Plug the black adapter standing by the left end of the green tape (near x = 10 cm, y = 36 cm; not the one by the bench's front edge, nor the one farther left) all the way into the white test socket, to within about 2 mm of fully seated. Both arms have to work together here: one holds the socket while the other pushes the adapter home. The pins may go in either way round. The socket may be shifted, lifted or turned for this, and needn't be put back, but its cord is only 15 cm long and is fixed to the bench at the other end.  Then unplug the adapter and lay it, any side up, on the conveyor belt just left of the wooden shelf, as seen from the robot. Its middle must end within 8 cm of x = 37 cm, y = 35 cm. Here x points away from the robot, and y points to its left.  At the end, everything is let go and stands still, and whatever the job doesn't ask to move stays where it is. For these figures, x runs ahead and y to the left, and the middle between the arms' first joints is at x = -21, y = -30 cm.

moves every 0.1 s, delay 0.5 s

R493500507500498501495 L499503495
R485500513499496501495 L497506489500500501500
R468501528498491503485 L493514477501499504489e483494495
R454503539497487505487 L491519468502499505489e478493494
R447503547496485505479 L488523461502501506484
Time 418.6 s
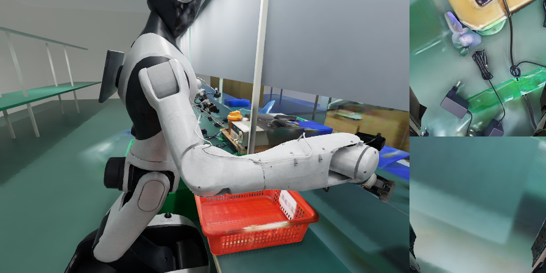C519 R621582384567556548558499419120e498555353 L514582613554582482471499404121e416540577

R445503548496485505485 L488524458502501506490
R444503549497484505478 L488525457502500506485
R444503549497484505486 L488524456501500505490e484500489
R444503549497484505479 L489524456501500505485e486497492
R443503550497484505485 L488525457501501506490
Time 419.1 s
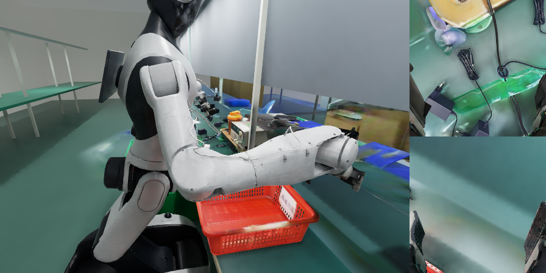C519 R604582400555562556571500430099e493555350 L511588601550585485472499404107e411539574

R443503549496484505478 L488524456501501506485
R443502549496484505485 L488523457501500506490
R449500546497485504481 L490520462501500505488
R453499543498486504488 L492517467500500504493
R467499531499490503490 L494512477500501502494e499496502
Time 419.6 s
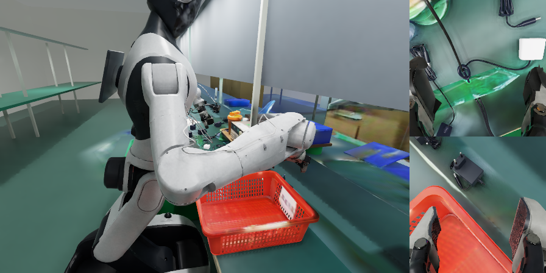C519 R575583424532569565588504452066e487554348 L506600580541590488473500404085e404541568

R479499521500494501495e509496500 L496507485500501501500e500494505
R491500509e506493496 L497504494
R497500502 L499502497
L500500500
hold
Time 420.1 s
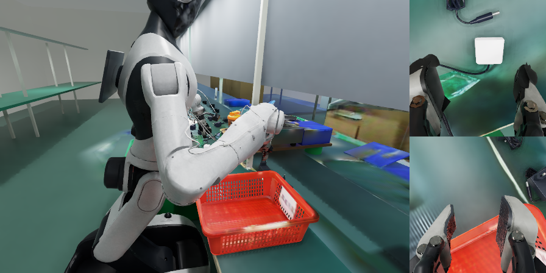C519 R551584446510574566596510474040e489555350 L502610564535593490474499403069e402543565

hold
hold
L504507500502500505500
L507514499503499510500
L510516499503500511500
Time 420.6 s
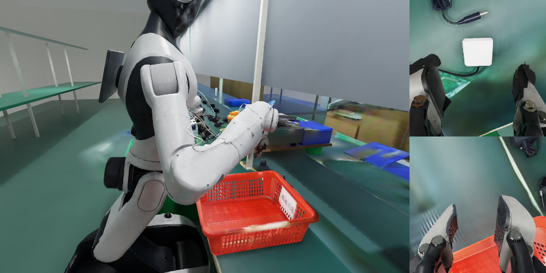C519 R549583448509574567597510476038e491554349 L501611562534594490474499404067e405542567

Re504493496 L510516498503500511500e539498524
R495501508500499501500e507496499 L507523499502500507500e528496518
R491502515500498502500 L502529501
R480503534502496504500 L499527500
R472504548502494505500 L499519499
R465505557503493506500 L500511500499500500460e503499502
R465504559504493506500e520516534 L500507500499500500460e503496504
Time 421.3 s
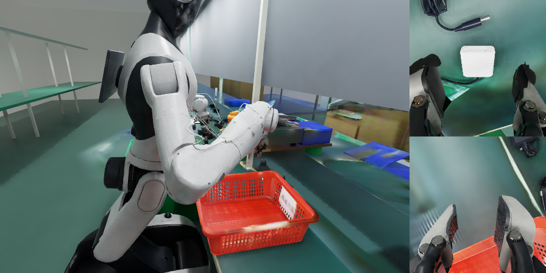C519 R548584449508574566597511476038e493555351 L504619561518598495475500403067e415543574

R465506560504494507500e520514535 L499503500500500500460
R466507558503495507500 L499502500500499500460
R465509559504498510500 L499502500500499500460
R465510559504501511500 L499501500500500501460
R466512558505505513500e495516539 L499494502
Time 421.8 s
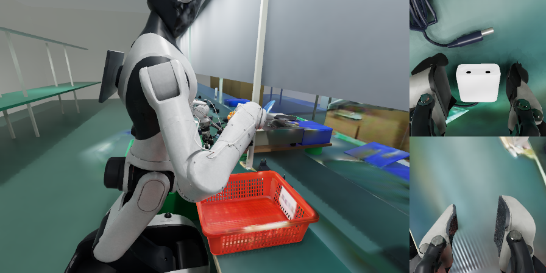C519 R534586471495572569597521485038e498564364 L504627562518598495474500403045e419544575

R465513558506508515500e488515538 L498487504
R466517557505509515500 L499479507498497497490e493478511
R464516558505510516500 L498475509496495495490e487474510
R465516556505511516500 L496480511492492492490
R466516556506511516500 L496486509489488488490
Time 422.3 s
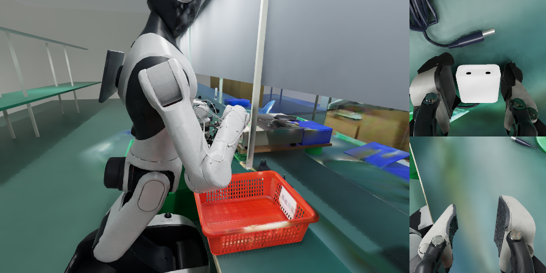C519 R518590501484565575592538487038e499572384 L504627562517598495474500403045e418542576

R472517554507511514500 L493490510488485487490
R477518552508512513500 L492490509487485487490
R483519548509513510500 L493490509487485487490
R487519546510513508500 L493490511487484487490
R492513525505507505500e487498517 L495494508492490493490e484505480
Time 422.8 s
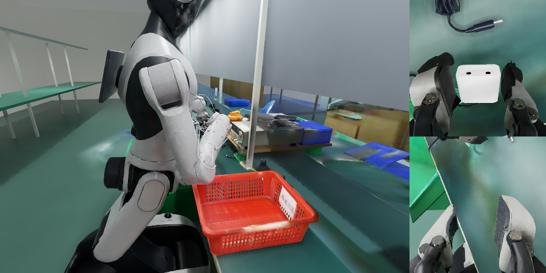C519 R502598530484552584574563476038e488578404 L504617566531594487485492401045e410536575

R495507506e503499503 L497499504498496498490e495502493
R499505512503504502500 L499495503495494494490
R500505511503504501500e503498506 L499495503495495494490e492503488
R496505504e508499500 L497499503497497498490e497502495
R500503499e513500496 Le500501500
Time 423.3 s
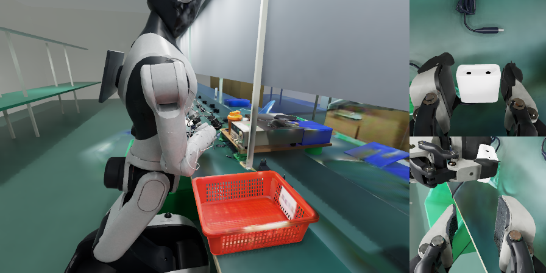C519 R495605553494537593558577473038e476579418 L501613569554582479505473404045e395537563

R500506511502504500500 L499495504494494495490
R500506511502503500500e502498508 L499495504495494495490e494503489
R496505508502502501500 L497498505497495497490
R500503503e506499501 L500498502498498498490e498502495
R498504505501502501500 L499497502497497497490
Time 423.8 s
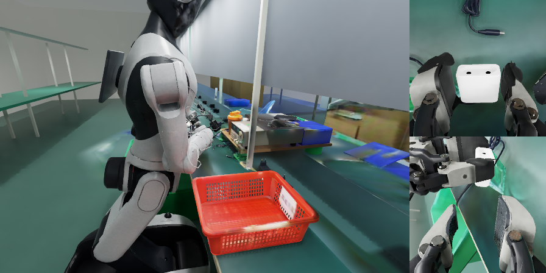C519 R494606556497534594555579473038e477578421 L501612570559578479507468405045e392538559

R500503503 L500498502497497497490
R500502501
hold
hold
hold
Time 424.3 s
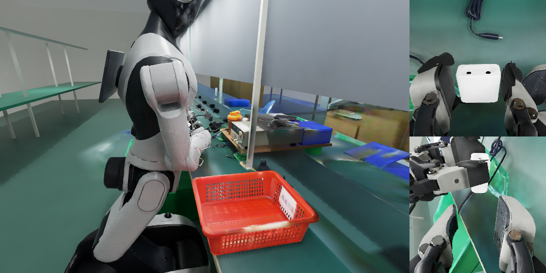C519 R494607560501530595552581474038e478578423 L501610571566572478512462408045e391539556

hold
hold
Re505499499 Le500500500
R501502510499499501500
R501503509e510495510 Le500500500
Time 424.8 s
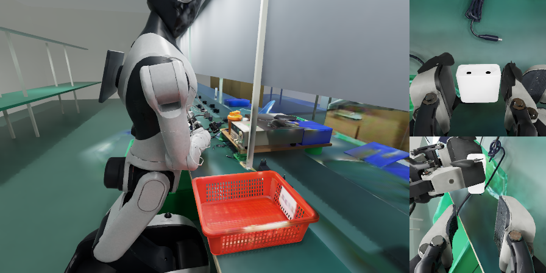C519 R494608560501530595552581473038e479577424 L500610571567571478513460409045e390539554

R501501515
R501503510e509494510 Le500500500
R500500505e511496504 Le500500500
R501504512
R501505510e507493512 Le500500500
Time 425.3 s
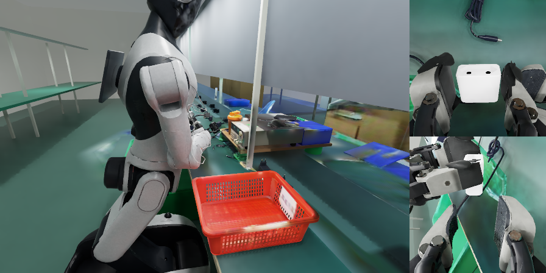C519 R494608563500531595551582474038e481576426 L501610572567571478513460409045e390539554

R499501505e509496505 Le500500500
Re510497500 Le500500500
R501505511
R501505511e505492514 Le500500500
R500501506e508494507 Le500500500
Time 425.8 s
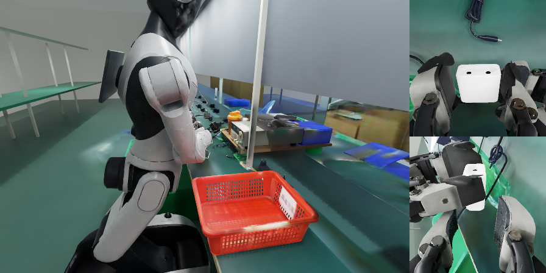C519 R494609568500531595551582473038e485573431 L501610572567571478513460409045e390539554

R501501505
R501501504e505495506 Le500500500
R500501507
R500501506500500500462
R500499503500500500462
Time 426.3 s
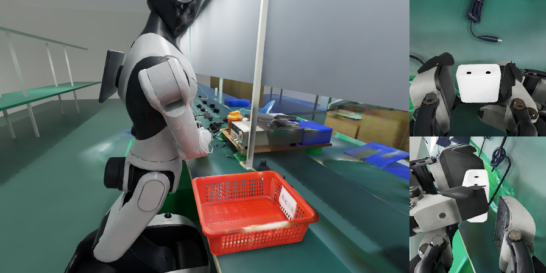C519 R494611571500531595551582473038e487570435 L501610572567571478513460409045e390539554

R500499501500500500475
R501499500500500500479
R501499500500500500479
R501499500500500500479
hold
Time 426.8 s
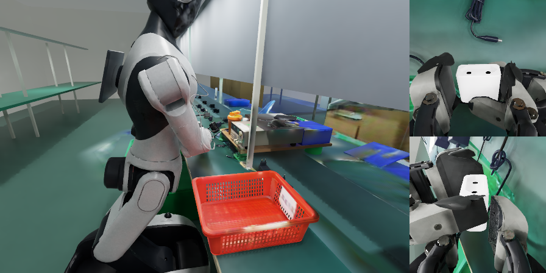C519 R494612573500531595552581473022e489569438 L501610572567571478513460409045e390540554

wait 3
L500500500500500500517
L500500500500500500517
L500500500500500500515
L500499497
L500499496
L500499496
L501499496
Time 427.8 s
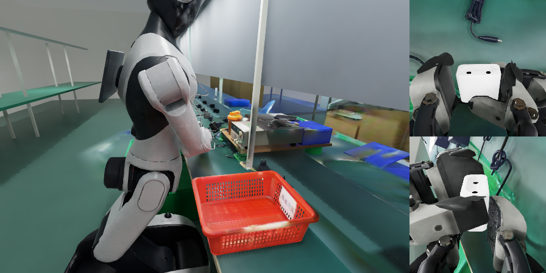C519 R494612573500531595552581473021e489569438 L501610572567571479514460409056e390539554

L496494498
L491488499
L480477506501500500500
L472468513
R499500500500498495490 L476472538508491501500
R500500500500496489490 L483480560514482502500
R500499500502492476490 L490489569516479501500
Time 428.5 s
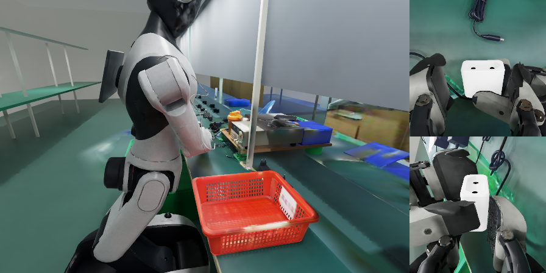C519 R494612573500531595552581473021e489569438 L499609573567571479513460409059e389538554

R501497500503488465490 L493496571517479501500
R501499499502486458490 L496509571516480501495
R503498500502485455490 L498518569514482501495
R503498499502484453490 L500521559511485501493
R503497500502484453490 L501519550509488501500e520522509
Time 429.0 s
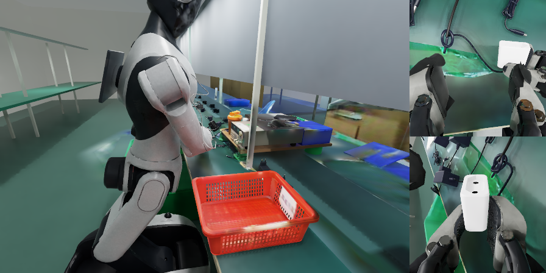C519 R495610574500529596567571478021e492567438 L489598593567574503532475409060e384534549

R502498500503485452490 L501513534507492500500e515517505
R503498500504485453490 L502507521504494499500
R503500498505486453490 L501503510502497500500
R504500498506487452490e504492505 L501500505
R503502498506487452490e501495505 L500499503
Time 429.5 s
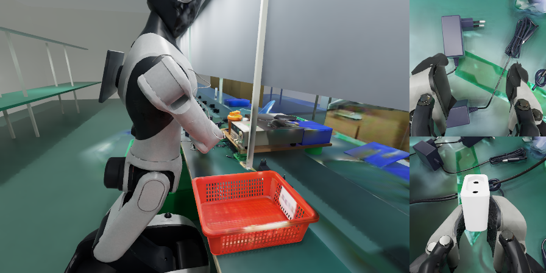C519 R495608574496525597600500504021e501561440 L486605625558571540559497419053e389540551

R505502499506489454490 L500499502
R504502499506489456490 L501499502
R503501499506489457490 L501499502
R503502499504492469490
R502502499502495481490e500500500
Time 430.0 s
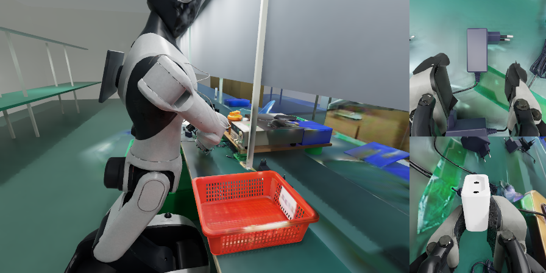C519 R496606574491519598560423520021e507554444 L487608630557569545563499422052e392544552

R502501500501498491490e500504497
R504501499
R502501499
R501502499
hold
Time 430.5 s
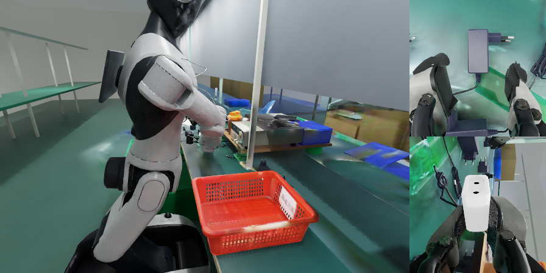C519 R496606574486516598499401516021e507550448 L487607631557569545563499422052e392544552

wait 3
L505513504500501500494
L509527508500501500494
L507522505
L507522504
L509528506
L506527504
